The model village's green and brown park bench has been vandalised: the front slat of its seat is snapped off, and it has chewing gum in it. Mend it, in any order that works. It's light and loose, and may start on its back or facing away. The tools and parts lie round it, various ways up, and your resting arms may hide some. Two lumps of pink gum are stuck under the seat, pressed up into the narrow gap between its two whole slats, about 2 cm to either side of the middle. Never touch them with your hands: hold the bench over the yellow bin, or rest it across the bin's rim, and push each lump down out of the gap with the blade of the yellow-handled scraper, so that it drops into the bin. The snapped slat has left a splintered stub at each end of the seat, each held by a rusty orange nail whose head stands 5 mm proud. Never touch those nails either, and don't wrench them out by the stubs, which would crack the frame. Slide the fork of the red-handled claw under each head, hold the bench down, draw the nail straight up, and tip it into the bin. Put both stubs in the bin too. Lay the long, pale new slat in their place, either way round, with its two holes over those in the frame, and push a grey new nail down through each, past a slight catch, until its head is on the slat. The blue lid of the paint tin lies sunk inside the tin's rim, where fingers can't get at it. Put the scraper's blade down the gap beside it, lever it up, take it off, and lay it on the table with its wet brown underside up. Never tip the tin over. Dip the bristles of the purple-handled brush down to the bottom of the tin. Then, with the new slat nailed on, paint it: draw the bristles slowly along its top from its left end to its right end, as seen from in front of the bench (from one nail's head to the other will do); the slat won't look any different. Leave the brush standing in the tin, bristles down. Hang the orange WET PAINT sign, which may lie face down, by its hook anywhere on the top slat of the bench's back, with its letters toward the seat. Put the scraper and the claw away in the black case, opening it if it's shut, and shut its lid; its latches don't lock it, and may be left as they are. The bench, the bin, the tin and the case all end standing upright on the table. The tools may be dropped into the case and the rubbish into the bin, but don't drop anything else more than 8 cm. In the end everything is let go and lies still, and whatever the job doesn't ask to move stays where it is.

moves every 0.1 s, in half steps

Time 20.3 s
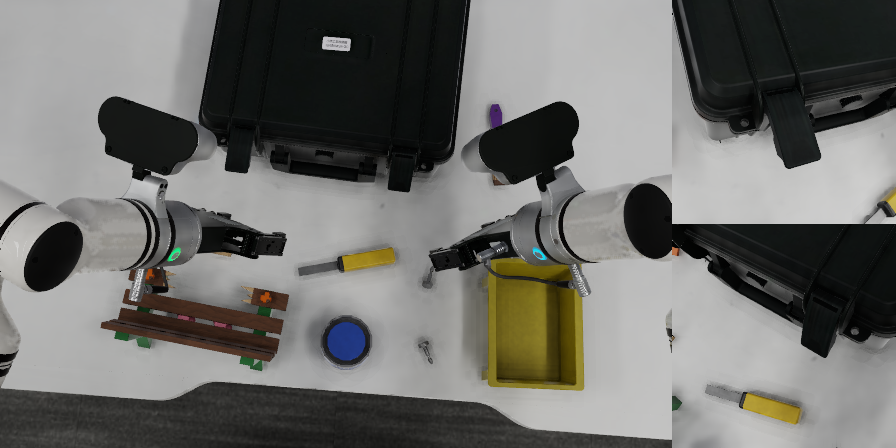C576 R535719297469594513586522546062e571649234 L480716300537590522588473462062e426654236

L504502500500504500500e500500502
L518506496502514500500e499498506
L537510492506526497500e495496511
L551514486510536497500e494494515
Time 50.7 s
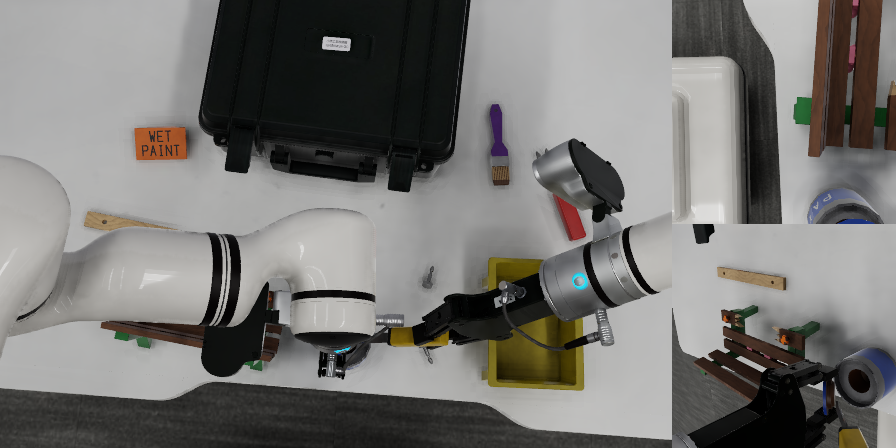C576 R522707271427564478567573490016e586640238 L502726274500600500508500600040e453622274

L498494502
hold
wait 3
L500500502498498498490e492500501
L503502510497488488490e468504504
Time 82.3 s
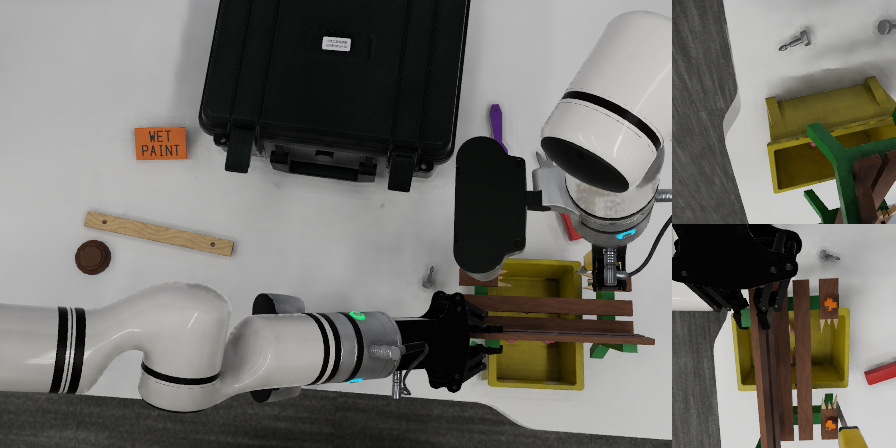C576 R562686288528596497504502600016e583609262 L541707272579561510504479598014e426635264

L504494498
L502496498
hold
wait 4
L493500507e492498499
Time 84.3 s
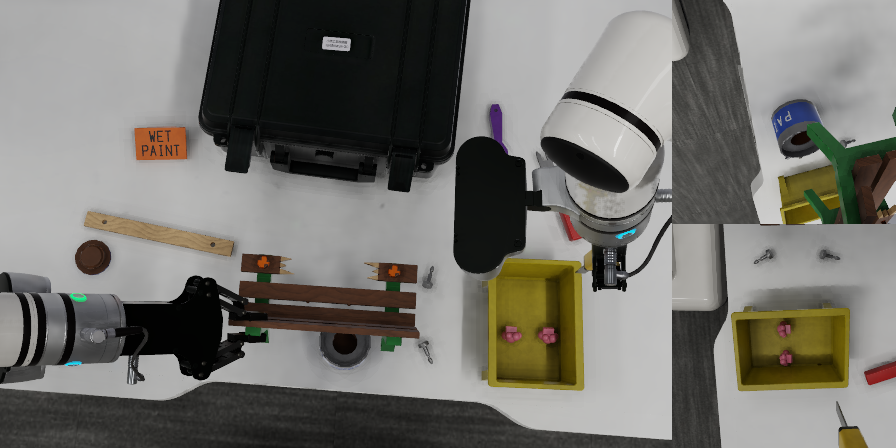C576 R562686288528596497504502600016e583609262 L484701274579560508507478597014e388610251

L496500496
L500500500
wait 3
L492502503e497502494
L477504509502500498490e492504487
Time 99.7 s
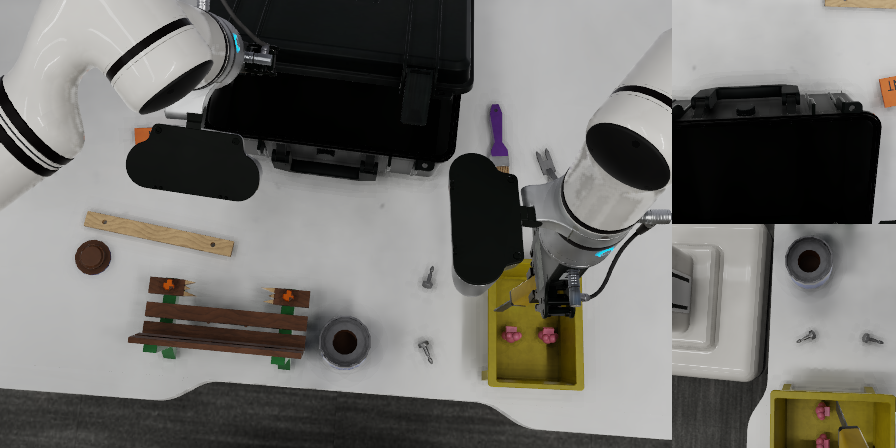C576 R545697281497599486498514599016e587615257 L479688336505592539401500513032e432621275

R384542475489510564490e528544463
R383526495493516567490e529546454
R391510518502524568490e527548451
R409498546509532563490e526546447
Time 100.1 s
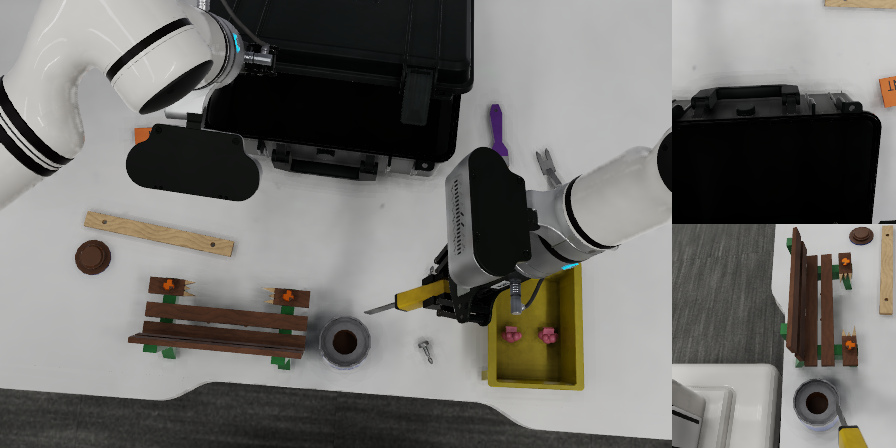C576 R522701282450586489502514599016e593624248 L479688336505592539401500513032e432621275

R437492569512538557490e524544445
R468490588515544549490e518540446
R501494597516550538490e518536444
R531498595517550530490e514532446
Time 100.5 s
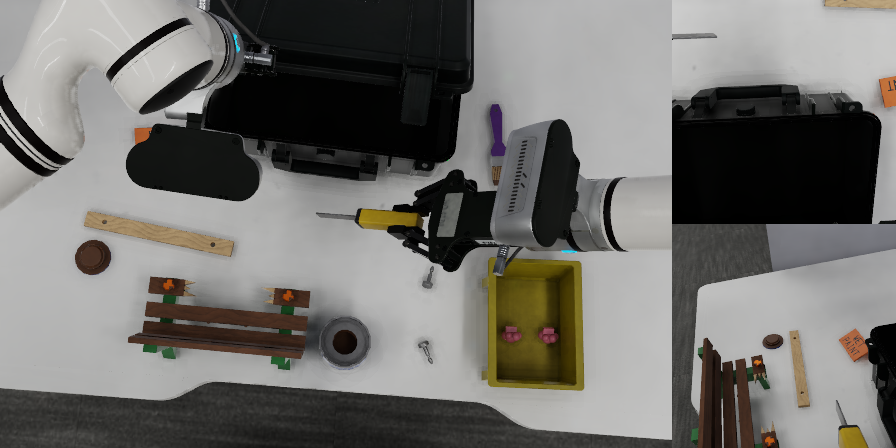C576 R517699300426565518528506596016e596632238 L479688336505592539401500513032e432621275

R550504585516546520490e511526451
R558510568511540513490e508520461
R550510549507530509490e505514471
R535508528505518506490e502510482
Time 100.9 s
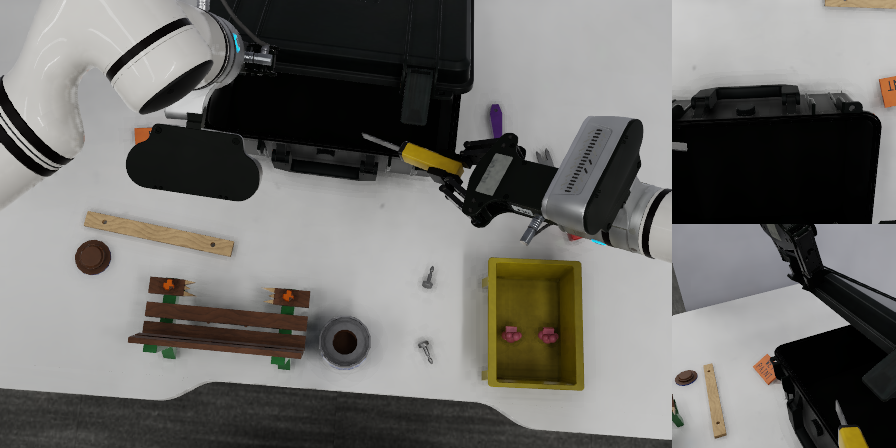C576 R527700313428556541550502586016e598635231 L479688336505592539401500513032e432621275

R513504511502508502490e499504492
hold
hold
hold
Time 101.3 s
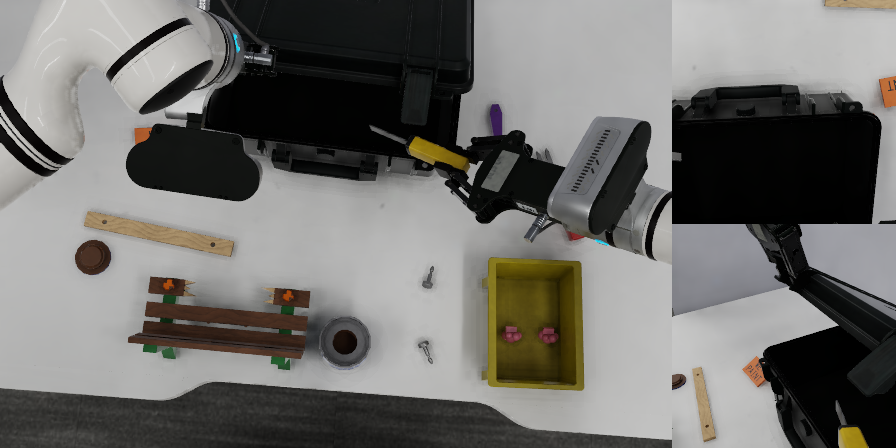C576 R528700314429556543552502585016e598636230 L479688336506592539401500513032e432621275

hold
R499504508500504500490e496502502
R493516527500512500490e484512502
R487528546502522502490e468526504
R478534559504530504490e454536501
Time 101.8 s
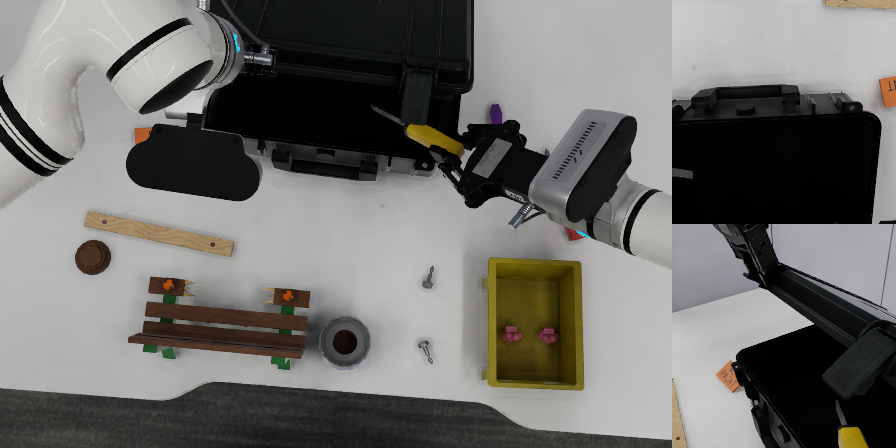C576 R527705321434555552562501578016e594639230 L479688336506592539401500513032e432621275

R475538563506534503490e446540500
R474536557506534503490e441538498
R475528545504532504490e445532498
R475518533504524504490e456524499
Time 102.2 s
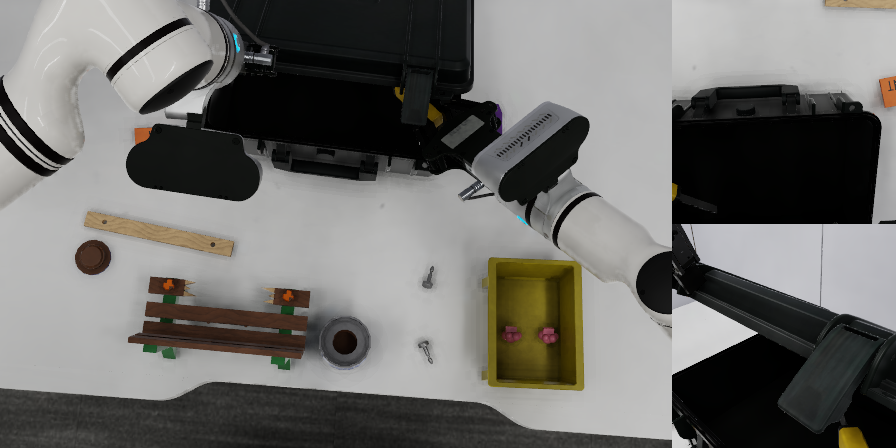C576 R524711332447552568579500562016e584646230 L479688336506592539401500513032e432621275

R482510518504514502490e470516499
R493504507502506502490e486506500
hold
hold
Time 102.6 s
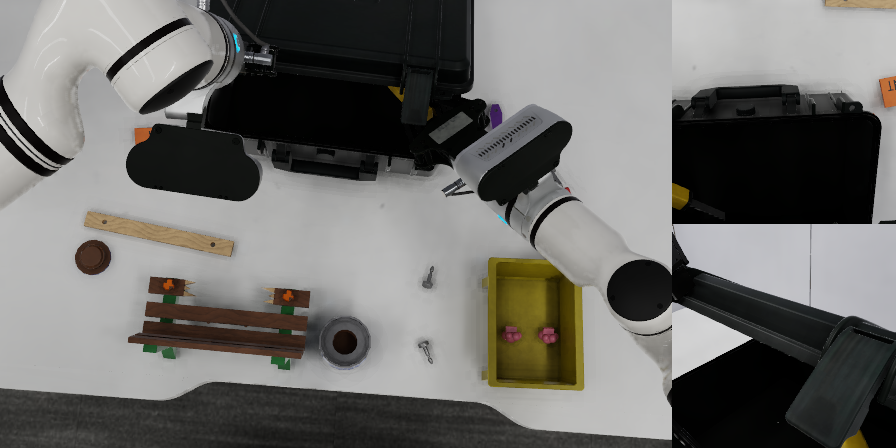C576 R522712333450550571581500558016e581648230 L479688336506592539401500513032e432621275

hold
hold
R500500500500500500521
R500500500500500500521
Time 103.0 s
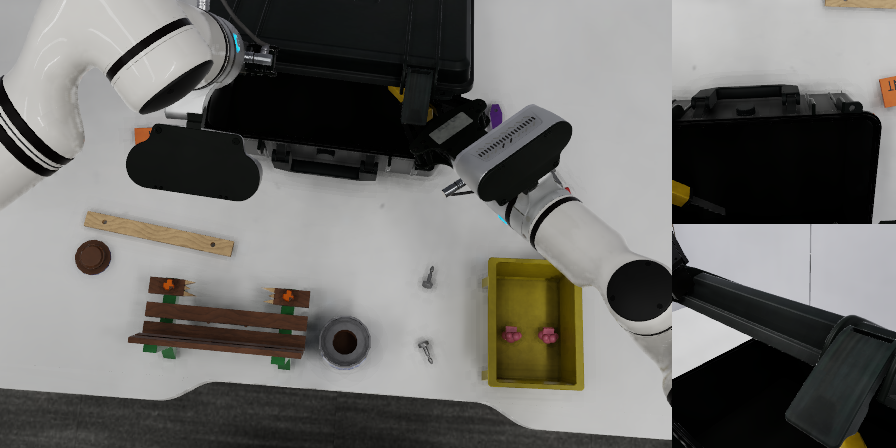C576 R522712333450550571581499558025e581648230 L479688336506592539401500513032e432621275

R500500500500500500518
hold
hold
hold
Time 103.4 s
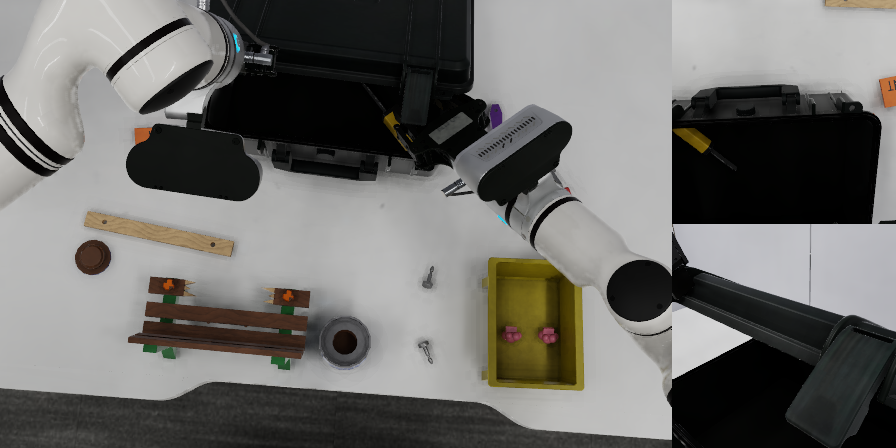C576 R522712333450550571581500558036e581648229 L479688336506592539401500513032e432621275

R502500498e502500498
R507498489498500502500e502504486
R518498478496502504500e505512469
R533502468494504505500e503516451
R549508456492506505500e501518439
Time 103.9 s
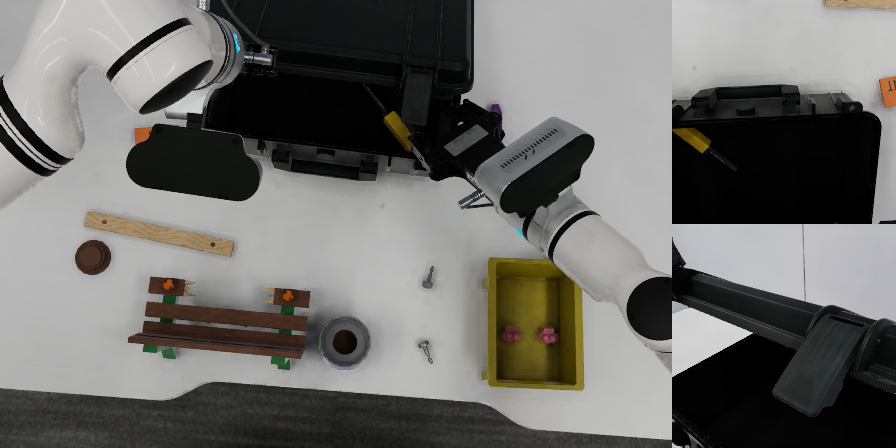C576 R525711330450550570582503557036e582649224 L479688336506592539401500513032e432621275

R573514450490510501500e500518430
R596526443487516495500e496516424
R616534437485518490500e492512424
R629542429482522486500e488508427
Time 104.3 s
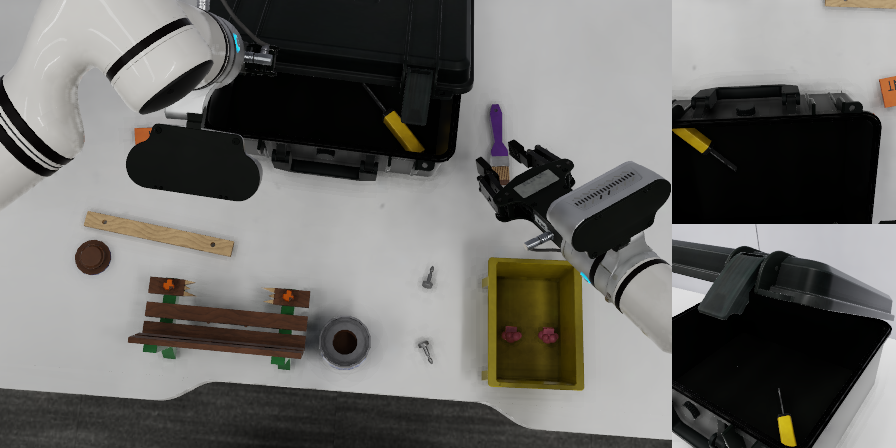C576 R544715319458557570587505548036e581653210 L479688336506592539401500513032e432621275

R635542427482524484500e487506433
R623540426482522484500e486502443
R599532435485518488500e489500457
R560520457489512493500e493500475
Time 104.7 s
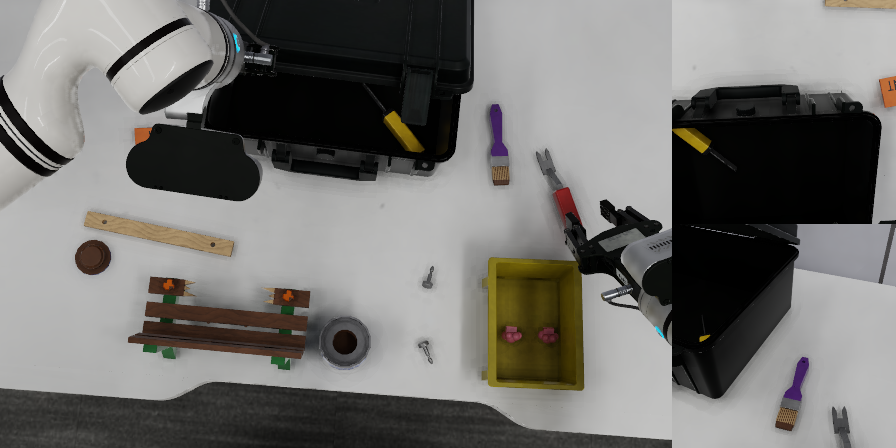C576 R570723305476570568594500533036e579653198 L479688336506592539401500513032e432621275

R522508481494506497500e497500490
hold
hold
hold
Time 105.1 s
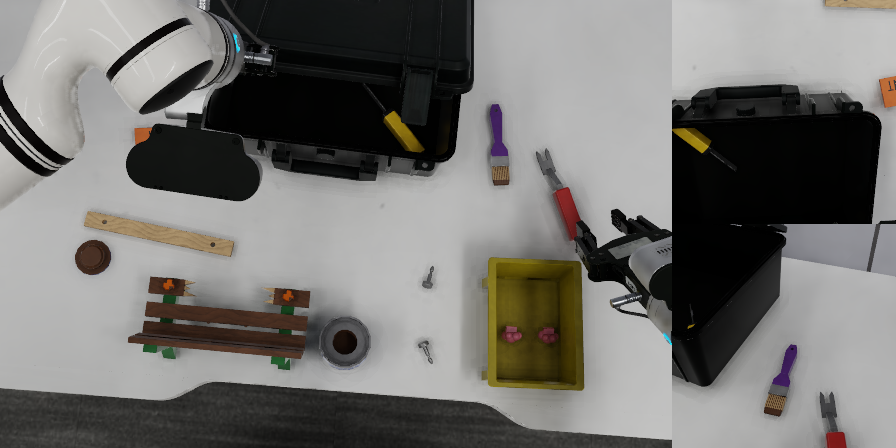C576 R572724303478571567595499532036e579653197 L479688336506592539401500513032e432621275

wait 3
L499508494506500499490
L499518488512500499490
L496526484514502498490
L497518488508502499490
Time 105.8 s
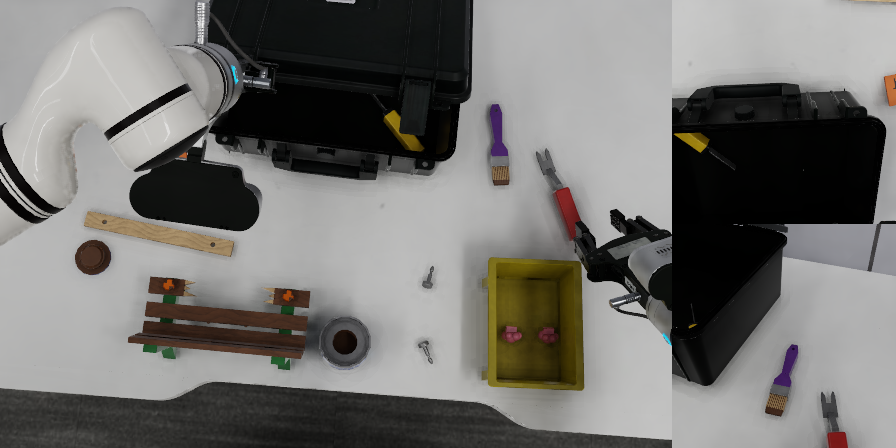C576 R572724303478571567595499532036e578653197 L479691334507589546401501513032e428627271

L497518490508502499490
L499522488512500499490
L498526484514500500490
L498526484514502500490
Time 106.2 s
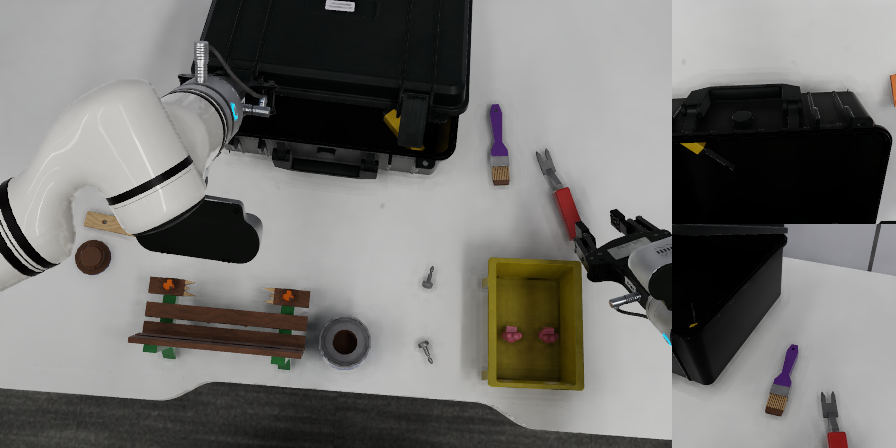C576 R572724303478571567595499532036e578653197 L479695332507584553401501513032e425632266

L496524486512502499490
L496526486512502499490
L498528486512500499490
L498528486512500499490
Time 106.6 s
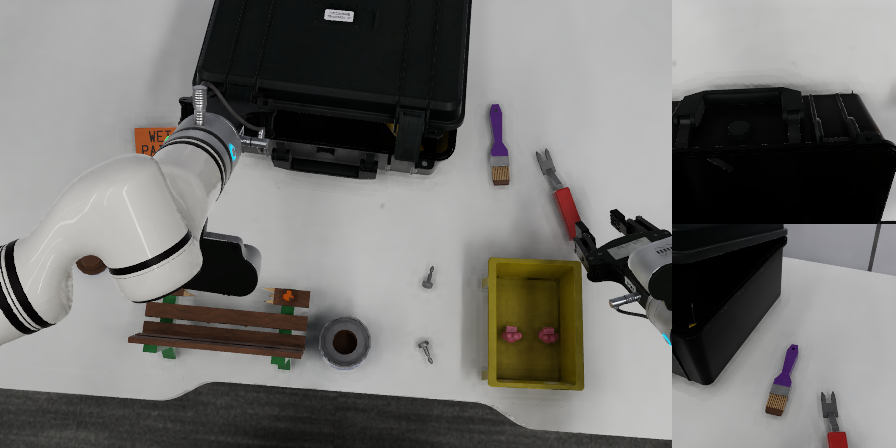C576 R572724303478571567595499532036e578653197 L478700330509579561401501513032e422638260

L499528488514500498490
L499528488512500499490
L499526490512500499490
L499524490510500499490
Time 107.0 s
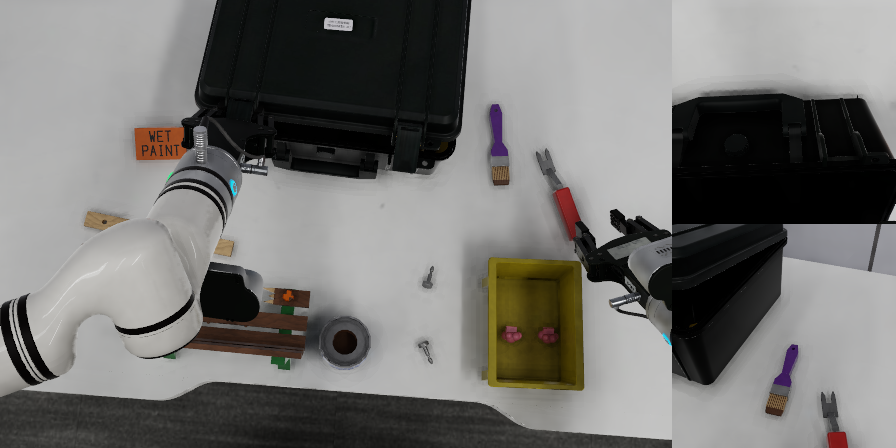C576 R572724303478571567595499532036e578653197 L478705329510572568401501513032e421643253

L499522492508502499490
L499520492508500499490
L499518492508500499490
L499516494506500501490
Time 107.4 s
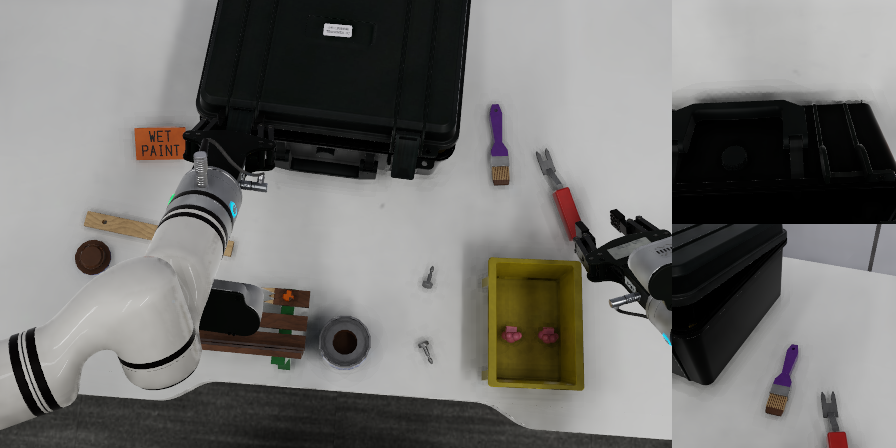C576 R572724303478571567595499532036e578653197 L478709328510568573401501513032e421646249

L499514494506500501490
L499514494
L497512494504502500490
L498512496504502500490
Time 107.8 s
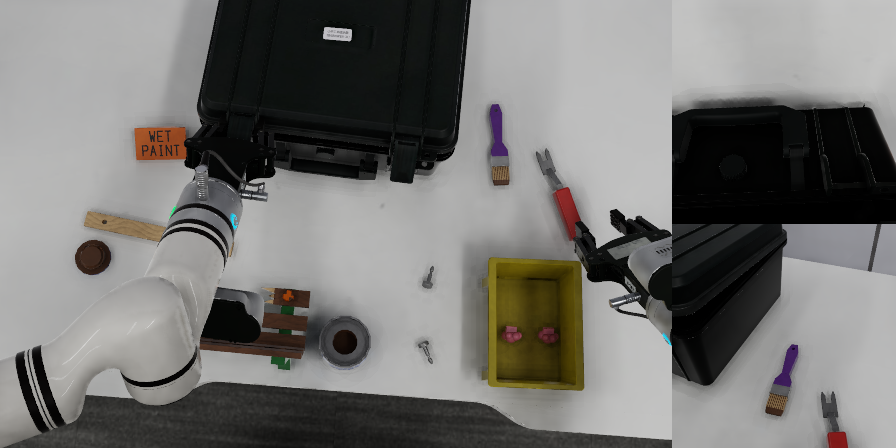C576 R572724303478571567595499532036e578653197 L478711328511565575401501514032e421648246

L500510496504500500490
L500508496
L500508496502500500490
L500510496504500500490
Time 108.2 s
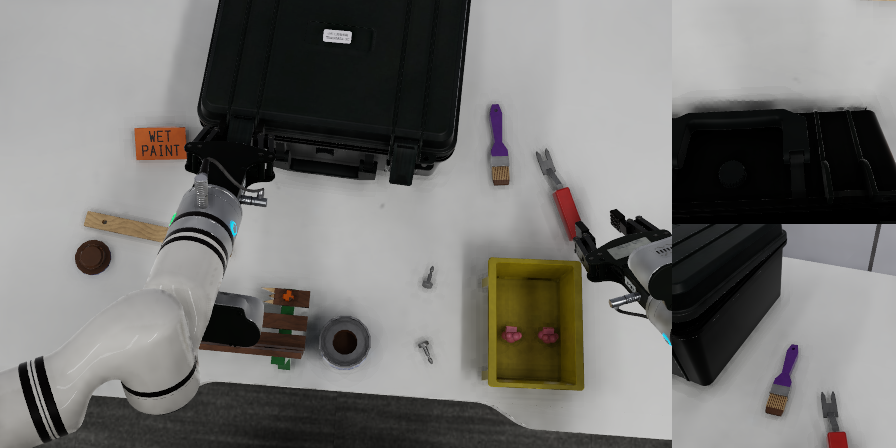C576 R572724303478571567595499532036e578653197 L478712327511563577401501514032e421649244

L500510496
L500508496502500502490e501498506
L500508496504500502490e501496508
L500508496
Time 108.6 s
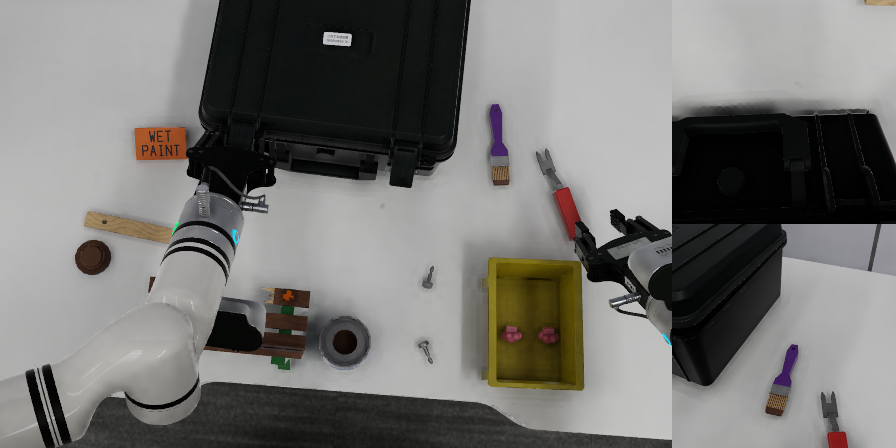C576 R572724303478571567595499532036e578653197 L478714327511561578401501513032e421649244

L500508498502500502490
L500508498504500500490
L498508498
L498506498
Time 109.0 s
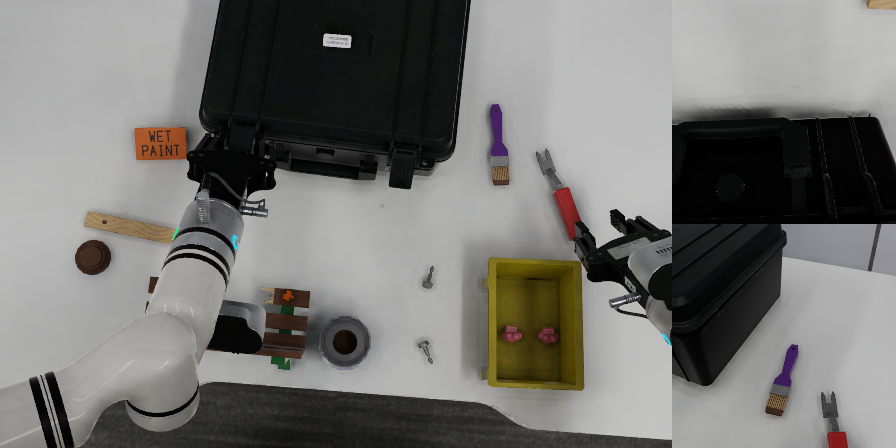C576 R572724303478571567595499532036e578653197 L478715327511559580401501514032e421650243

L500504498
hold
hold
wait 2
L500500498502500500516
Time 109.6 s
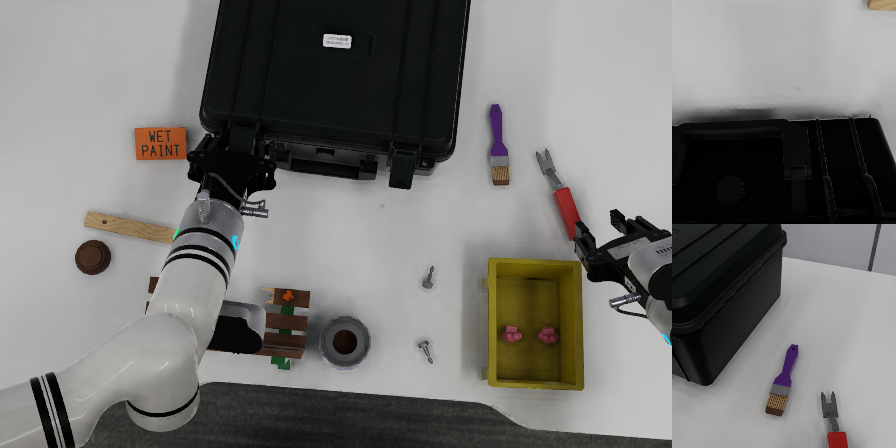C576 R572724303478571567595499532036e578653197 L478716327511559580401501514033e422650243

L500500498502500500516
L500500498500500502514
hold
hold
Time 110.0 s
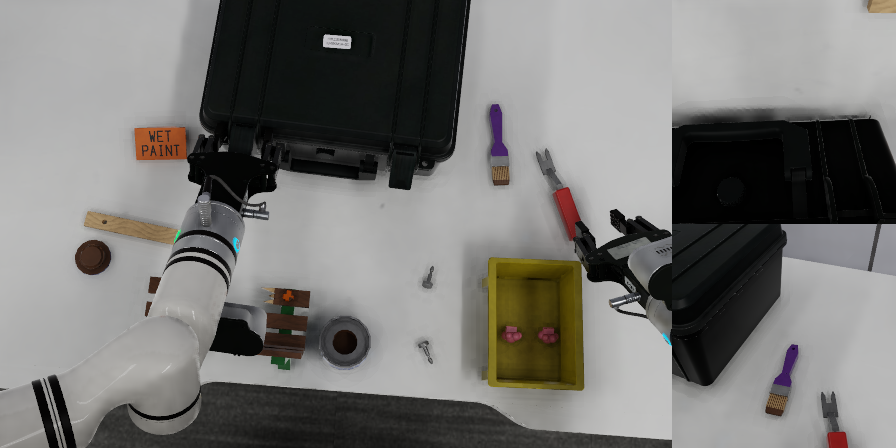C576 R572724303478571567595499532036e578653197 L478716326511559580401500514047e422650242

hold
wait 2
L499494490e493500495
L496478468e484502484
L492466451e475502475
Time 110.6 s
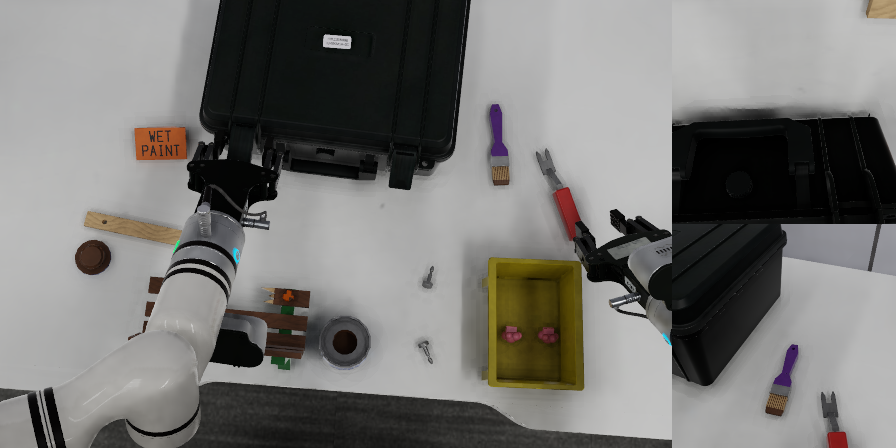C576 R572724303478571567595499532036e578653197 L478712322511559580401500514047e420650241

L487472457e477500478
L492488481e489500489
L494498497
hold
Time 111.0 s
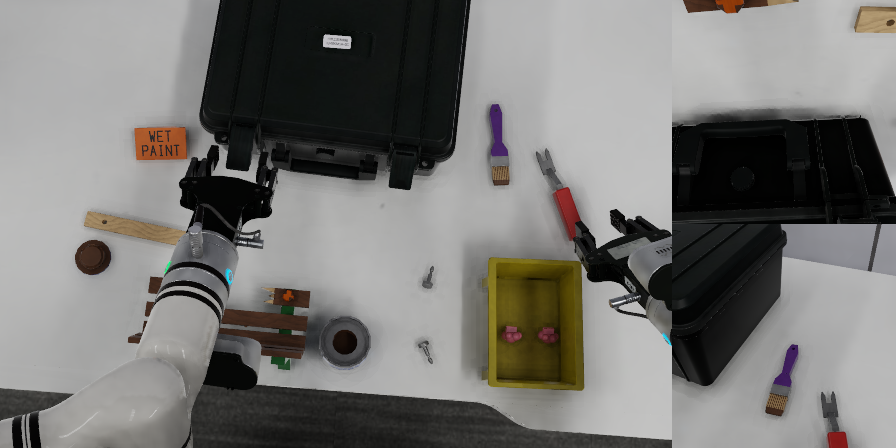C576 R572724303478571567595499532036e578653197 L477710318511559580401500514047e418650238

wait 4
R500502504502500502500e502500502
R495510513e501502512
R492520523502498502500e501502526
R488526534502496504500e498504540
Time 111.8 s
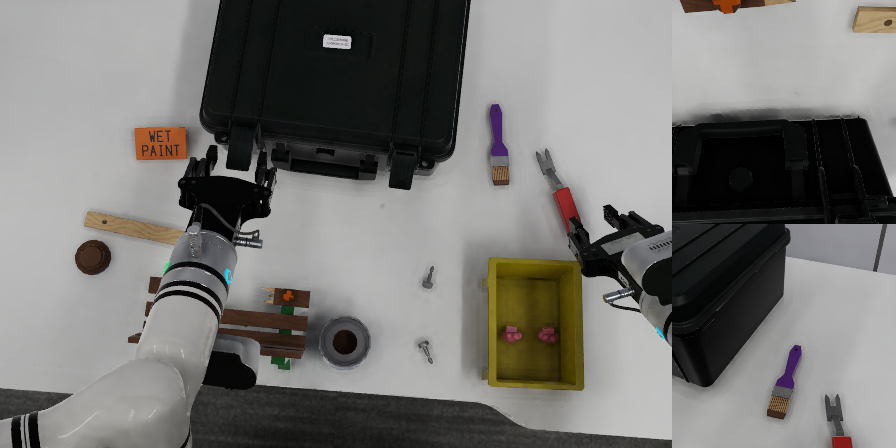C576 R571727306476570567594500533036e578653201 L477710318511559580401500513047e418650238

R488534540e495504549
R487538544502500504500e494502553
R487540542e492500555
R490540535502502500500e490500553
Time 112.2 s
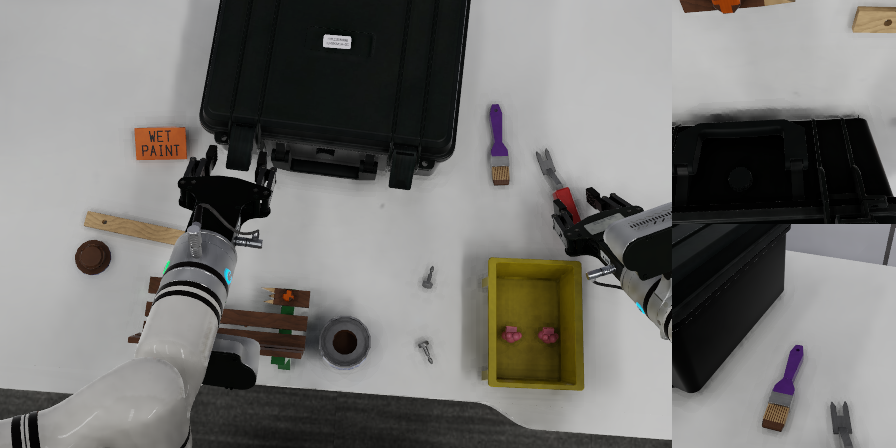C576 R569736313475569568594500534036e577654211 L477710318511559580401500513047e418650238

R489540529500502498500e487498548
R492536521498504498500e489496544
R494526515e492496533
R497518508498502498500e494498521
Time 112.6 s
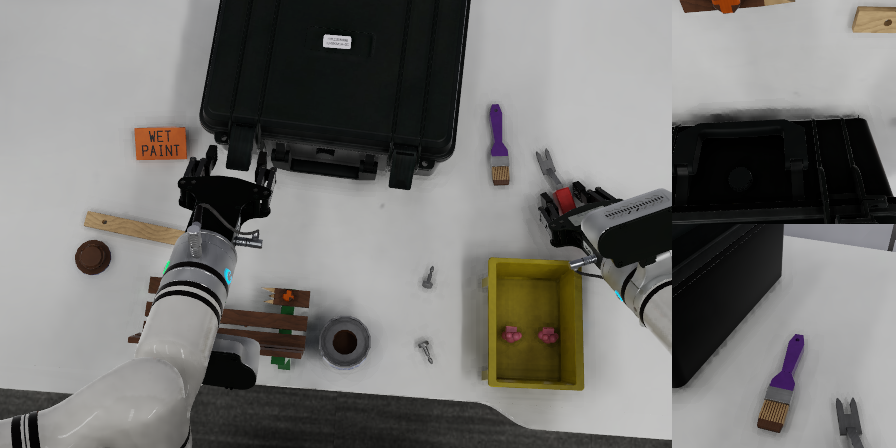C576 R567742316477570567595500532036e575653218 L477710318511559580401500513047e418650238

R498508504e497498510
hold
hold
hold
hold
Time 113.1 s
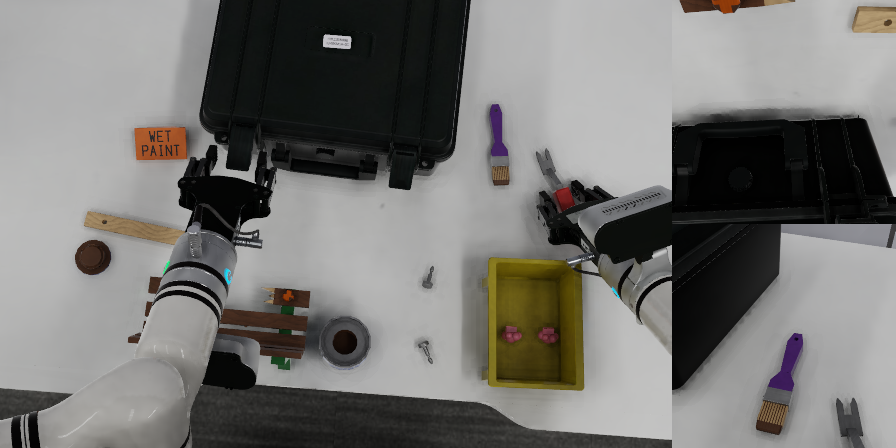C576 R567743317478571567595500532036e575653219 L477710318511559580401500513047e418650238

R502500500500500500465
R502500500500500500464
R502500500500500500477
R502498502500500500483
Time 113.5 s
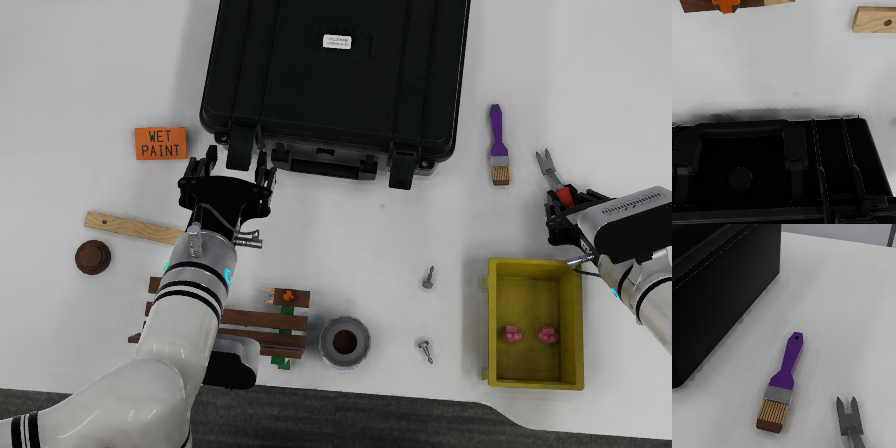C576 R567743317478571567595500532018e575653219 L477710318511559580401500513047e418650238

R500498502500500500483
R502498500500500500483
R500500500 L492494503498496498500e496498502
L476480505493486493500e493494509
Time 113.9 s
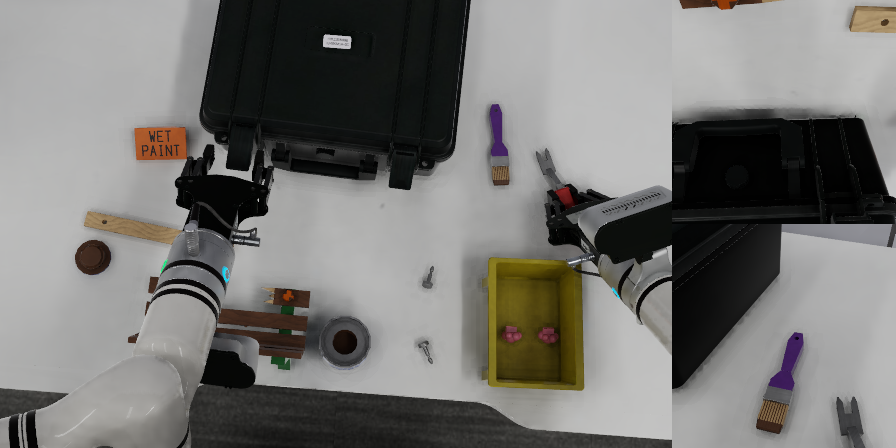C576 R567743317478571567595500532018e575653219 L475709319509560580401502511047e417650239

L462462504486476485500e486488518
L457448497482472480500e483482524
L464440484477474478500e481478528
L476440468476480481500e483478530
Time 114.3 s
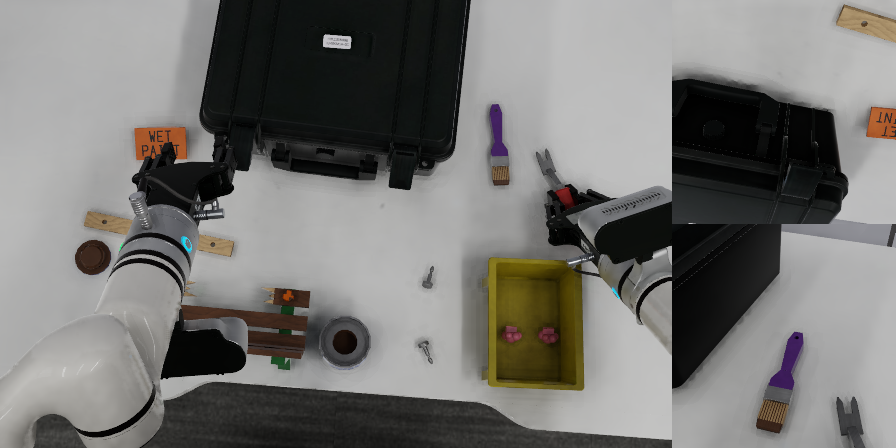C576 R567743317478571567595500532018e575653219 L467698316504570572402515491047e414646243

L488442461478490484500e485478528
L494454460483498490500e486482522
L497470474491500495500e491488513
L503488488e499496506
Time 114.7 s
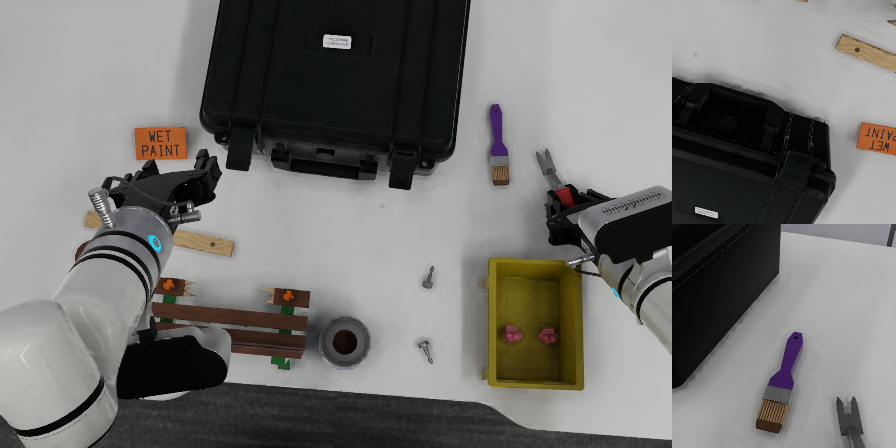C576 R567743317478571567595500532018e575653219 L465691310506576565403520486047e411643247

L504498498
hold
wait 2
L496506496496500500500e498500500
L479524492490494501500e495502494
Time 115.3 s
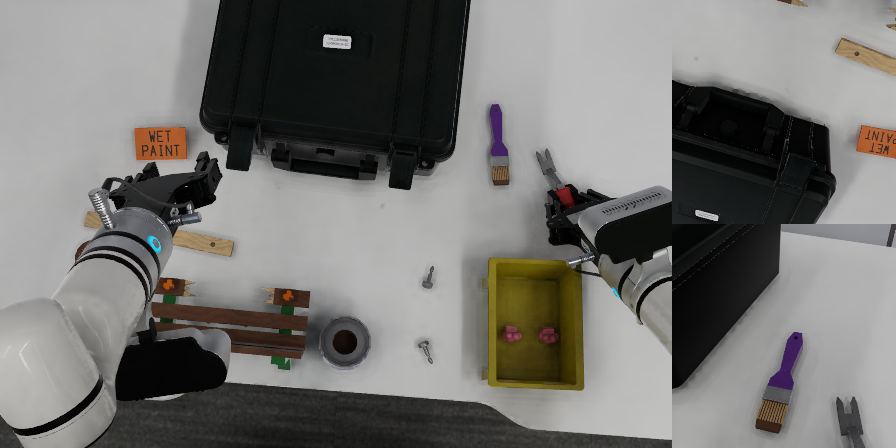C576 R567743317478571567595500532018e575653219 L465691310506577563403519485047e411643246

L454544485480484500500e492504485
L434566471470478499500e489508477
L420578455462472498500e489508469
L416586437455468495500e488510463
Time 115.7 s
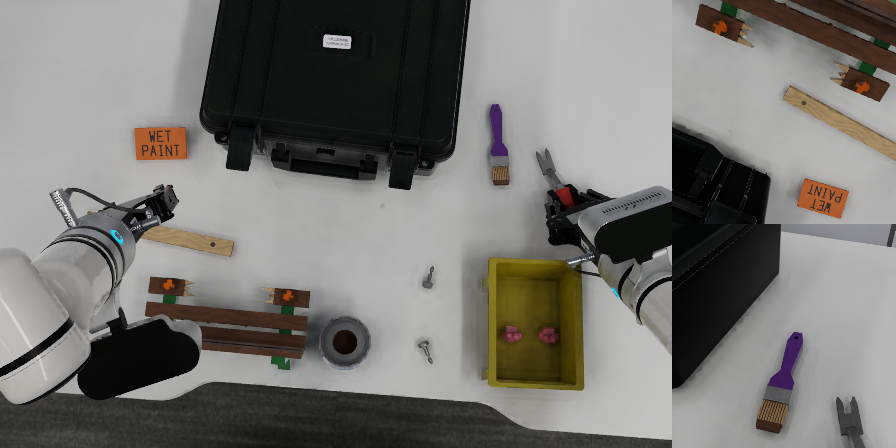C576 R567743317478571567595500532018e575653219 L451705303498590544407514466047e409645241

L420586418450462487500e487510459
L435580401447458478500e487510453
L452568393446456470500e487508451
L472550394449454461500e488508451
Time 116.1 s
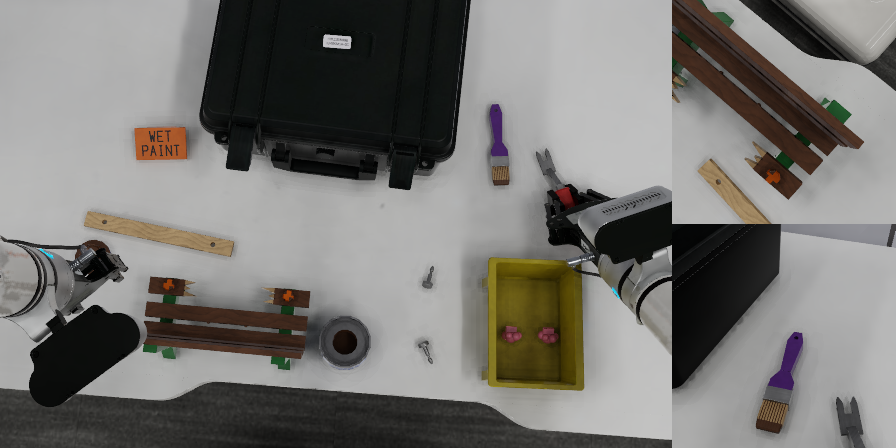C576 R567743317478571567595500532018e575653219 L439720283507599509424511436047e407646232

L492530406457452455500e490506449
L506510425464450452500e490504449
L514492446472450451500e492502451
L515478470483450452500e495500452
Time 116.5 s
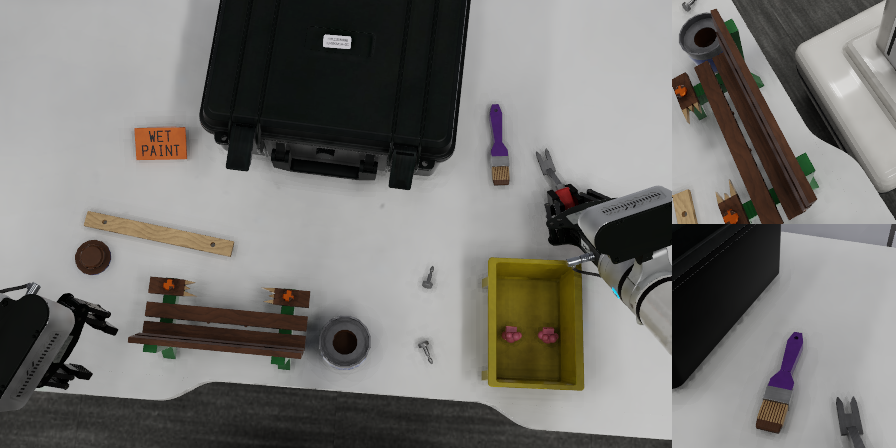C576 R567743317478571567595500532018e575653219 L441721270541591494455515412047e405647222

L509470489491454455500e495500456
L502466504496458460500e498498462
L497466512500464468500e499498470
L495472513501474476500e500498478
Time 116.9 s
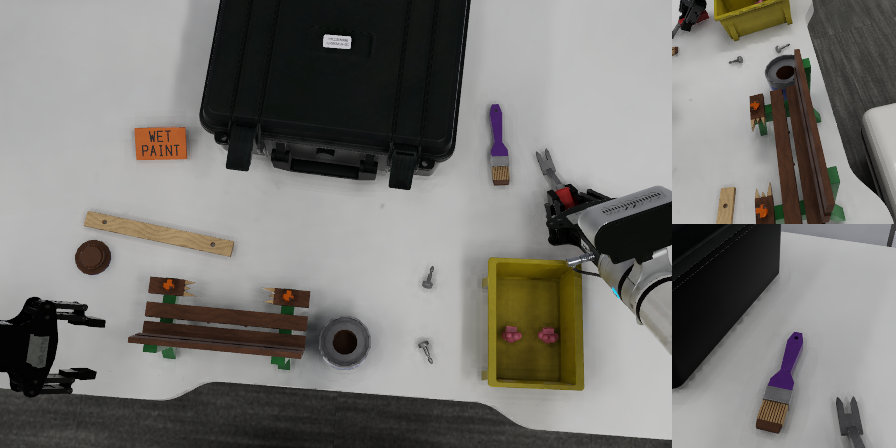C576 R567743317478571567595500532018e575653219 L441714271563577507485521403047e404647215

L495482509500484486500e501500488
L498492502501494494500e499500494
hold
hold
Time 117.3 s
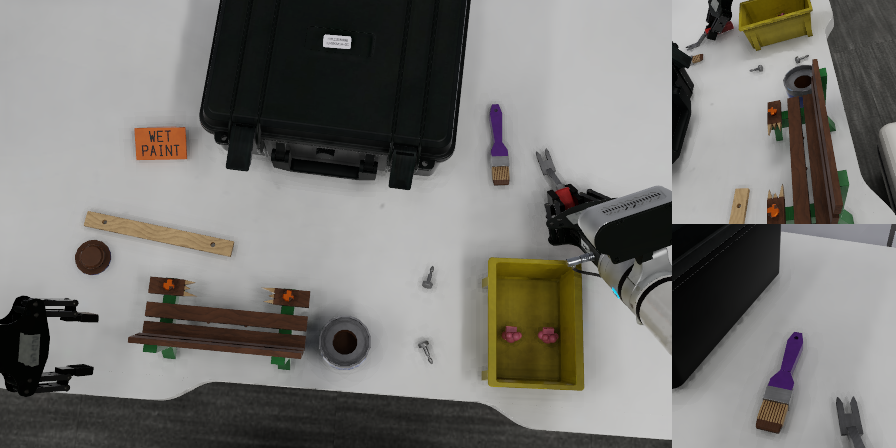C576 R567743317478571567595500532018e575653219 L441712271566575510490522403047e404647214

hold
hold
L532524500e520512498
L593558502498500500500e556534496
L615560503e568536494
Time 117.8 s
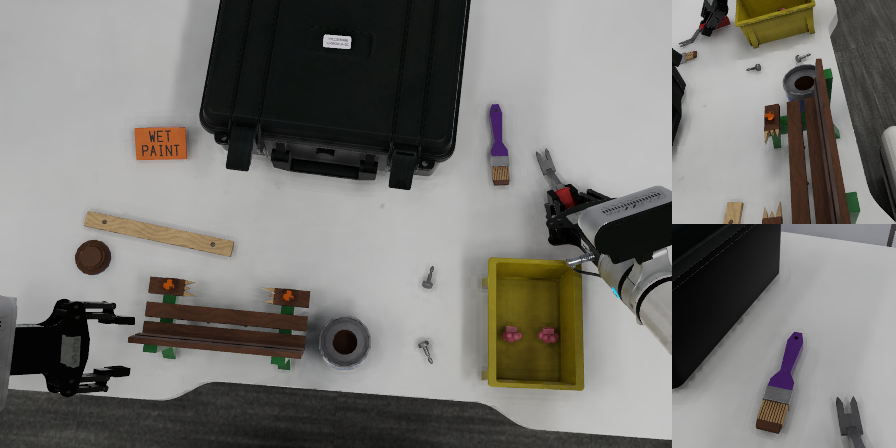C576 R567743317478571567595500532018e575653219 L452720271566575510491520403047e410650213

L567528505e538520498
L515506504
hold
hold
hold
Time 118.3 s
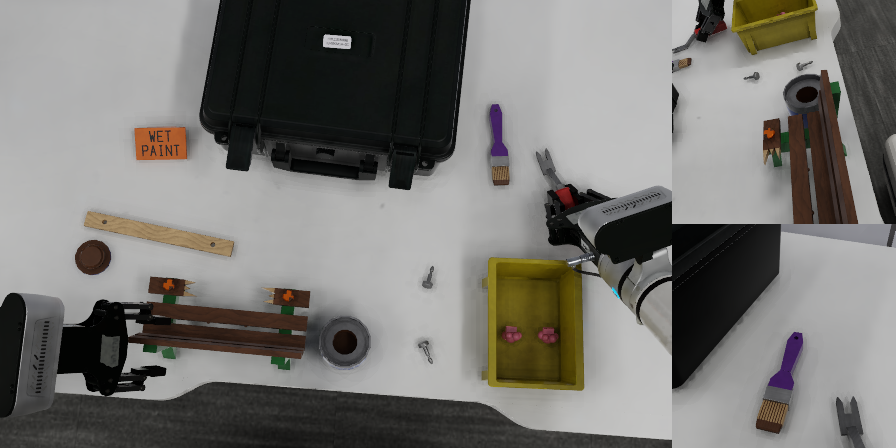C576 R567743317478571567595500532018e575653219 L457722272566575509491521403047e414652213

L500498502502500500460
L500498502502500500460
L500500500500500500465
L500500500500500500485
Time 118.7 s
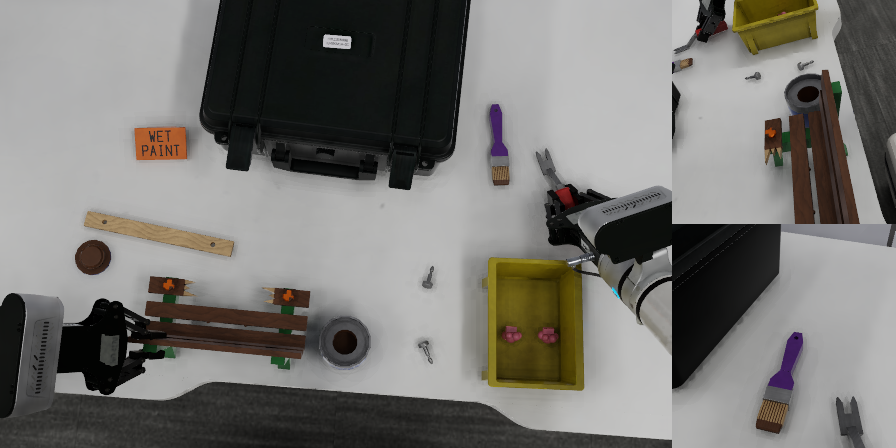C576 R567743317478571567595500532018e575653219 L457722272566575510490521403014e414652213

L500500500500500500486
L500500500500500500486
L500500500500500500486
R499484506504492498490e512496501
R489450513508472495490e540486500
R472420503509450493490e574470500
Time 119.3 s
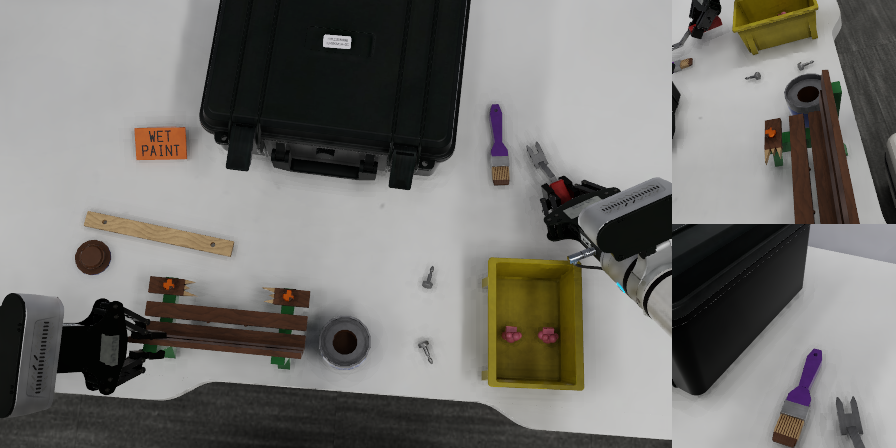C576 R565739318472569566592498540018e578652219 L457722272566575510491521403014e414652213

R454416467505434489490e594456498
R442438414493428491490e594446494
R451466385485436492490e580446493
R475486406487460493490e554460494
